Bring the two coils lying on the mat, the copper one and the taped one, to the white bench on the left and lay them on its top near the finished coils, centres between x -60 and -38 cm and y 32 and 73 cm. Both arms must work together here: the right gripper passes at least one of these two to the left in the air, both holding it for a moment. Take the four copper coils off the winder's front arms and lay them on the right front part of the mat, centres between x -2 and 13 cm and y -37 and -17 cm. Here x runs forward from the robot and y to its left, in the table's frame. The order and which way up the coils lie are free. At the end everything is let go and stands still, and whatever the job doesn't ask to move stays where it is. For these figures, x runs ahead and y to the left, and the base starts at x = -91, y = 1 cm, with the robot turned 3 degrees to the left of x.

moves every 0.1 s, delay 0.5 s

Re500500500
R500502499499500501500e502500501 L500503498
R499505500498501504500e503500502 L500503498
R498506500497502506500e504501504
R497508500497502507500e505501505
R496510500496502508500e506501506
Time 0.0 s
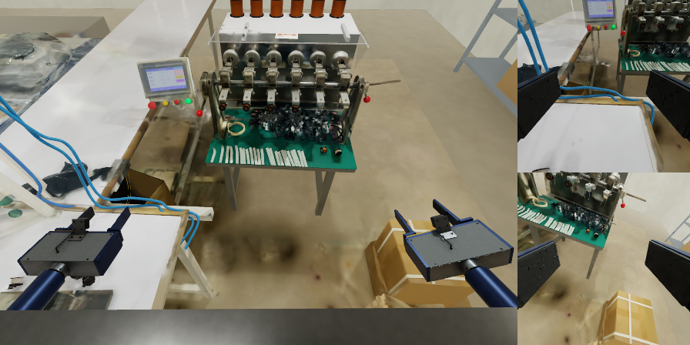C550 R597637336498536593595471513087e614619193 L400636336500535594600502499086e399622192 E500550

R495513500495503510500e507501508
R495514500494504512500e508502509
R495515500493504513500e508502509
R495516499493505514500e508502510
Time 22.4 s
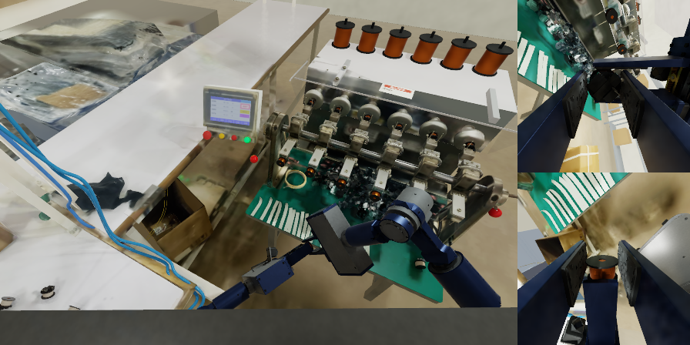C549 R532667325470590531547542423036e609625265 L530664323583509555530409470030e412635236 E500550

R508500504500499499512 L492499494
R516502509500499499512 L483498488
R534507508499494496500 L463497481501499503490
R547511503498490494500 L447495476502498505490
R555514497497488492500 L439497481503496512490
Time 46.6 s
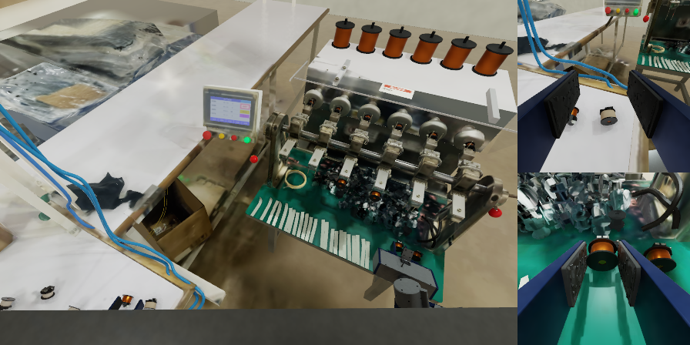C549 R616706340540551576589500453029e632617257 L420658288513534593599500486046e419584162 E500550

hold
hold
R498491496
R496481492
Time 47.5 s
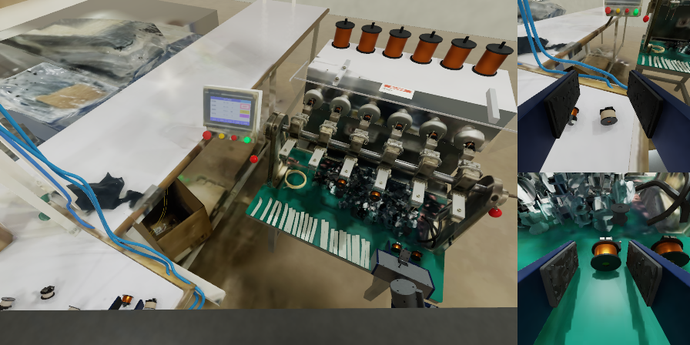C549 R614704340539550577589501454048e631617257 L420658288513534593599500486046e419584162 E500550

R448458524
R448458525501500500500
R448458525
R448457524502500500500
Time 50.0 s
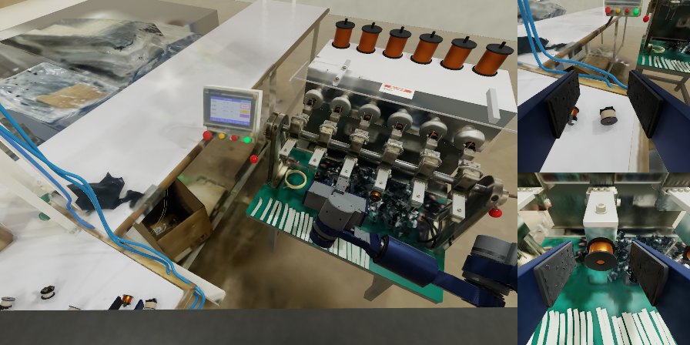C549 R562653370541546578589500454053e596617283 L420658288513534593599500486046e419584162 E500550

R500500500500500500489
R500500500500500500489
hold
hold
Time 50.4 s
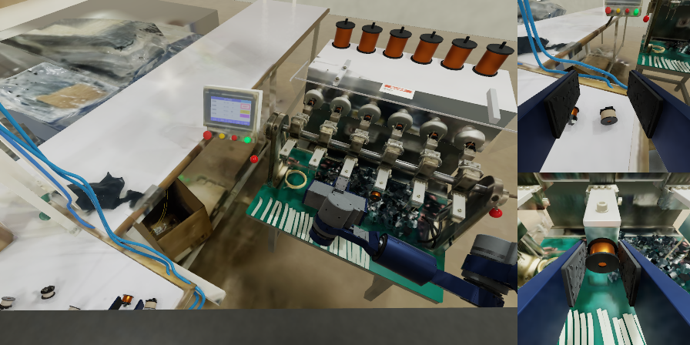C549 R562654371541547578589500453029e596617283 L420658288513534593599500486046e419584162 E500550

R495500491
R491500483
R492502473
R494505468
R510513469
R525518474
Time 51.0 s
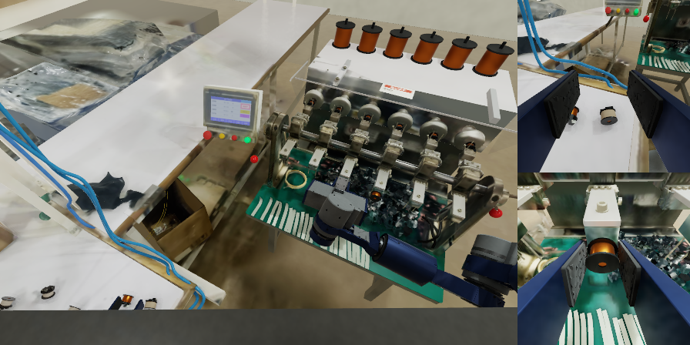C549 R562654371541546578589500454029e596617283 L420658288513534593599500486046e419584162 E500550

R541526471499500500490
R548530469
R551531468
R551532467499500500490
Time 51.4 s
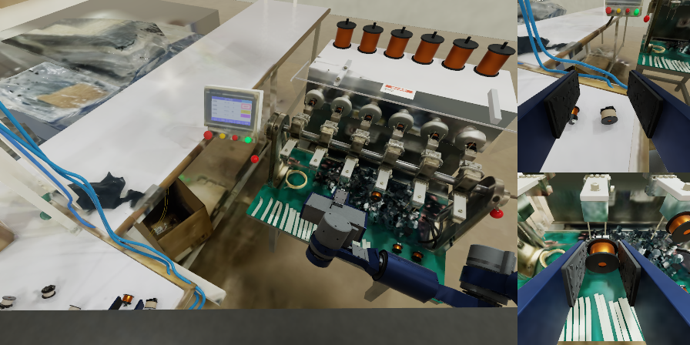C549 R560656358541547578589501454029e599620277 L420658288513534593599500486046e419584162 E500550

R551532467498499500490
R551531467
R551531467
R551531467499500500490
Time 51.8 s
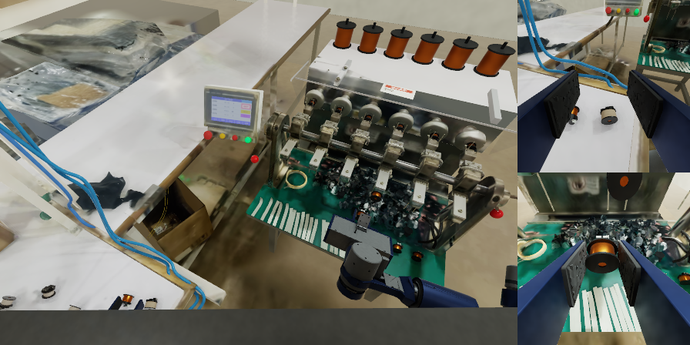C549 R577667347541547578588501453029e613621269 L420658288513534593599500486046e419584162 E500550

R549531469
R546531472498500500490
R533529482
R522527490
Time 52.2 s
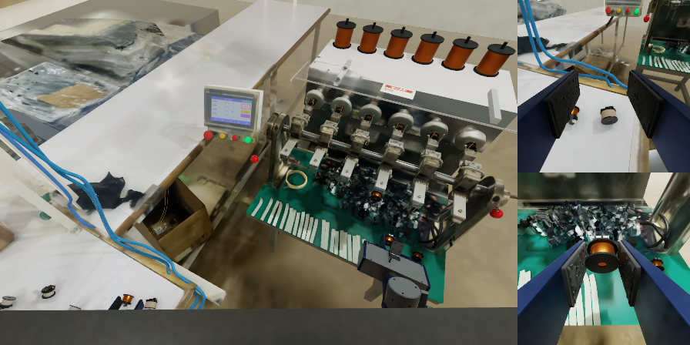C549 R598680333540549577588501453029e631617257 L420658288513534593599500486046e419584162 E500550

R512528498
R509529501
R505522503
R502515503
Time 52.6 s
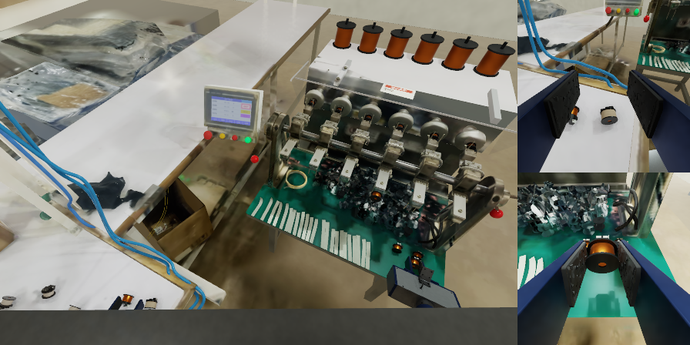C549 R620695320541551576588500453029e641613248 L421658289513534593599500486046e419584162 E500550

R500508502500499500520
R500503501500500500520
R500500500500500500508
hold
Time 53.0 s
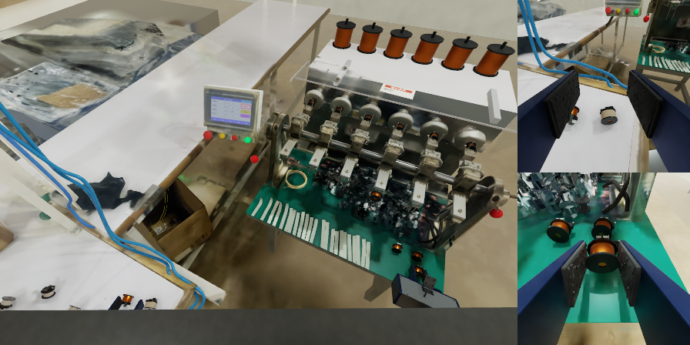C549 R624706320541551576588500453029e639614247 L420658288513534593599500486046e419584162 E500550

hold
hold
R498492496
R496484493
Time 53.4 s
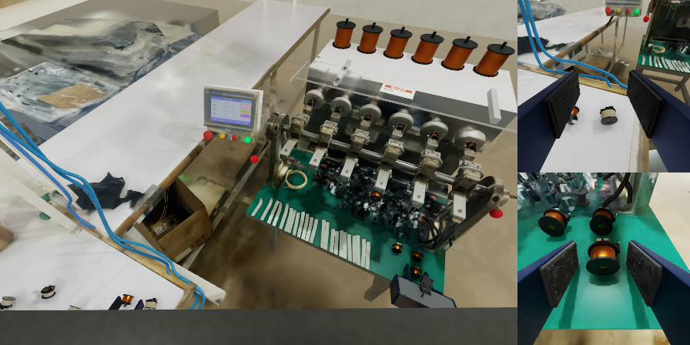C549 R624708321540551576588500453048e638615246 L420658288513534593599500486046e419584162 E500550

R490468492500500500506
R483456492500500500506
R475453506
R469454519501500499500
R463455528
R461457531
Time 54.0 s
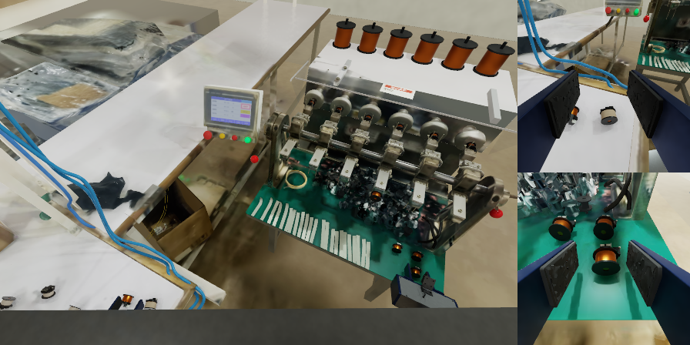C549 R621700319540551577588501453051e640614247 L420658288513534593599500486046e419584162 E500550

R461457533
R462458532501500500500
R460456533
R461457532502501500500
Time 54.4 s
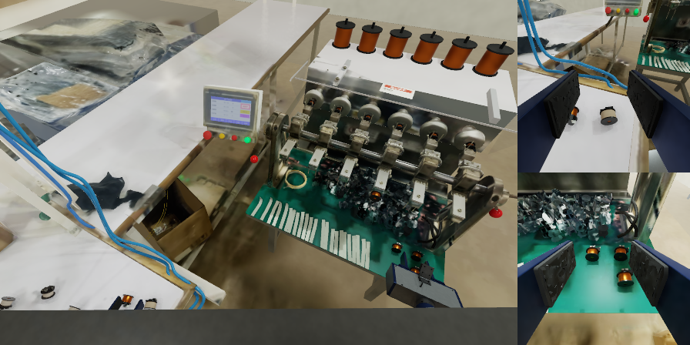C549 R609681324540549577589500454053e640613251 L420658288513534593599500486046e419584162 E500550

R466463528
R471470523
R481479516
R489487509
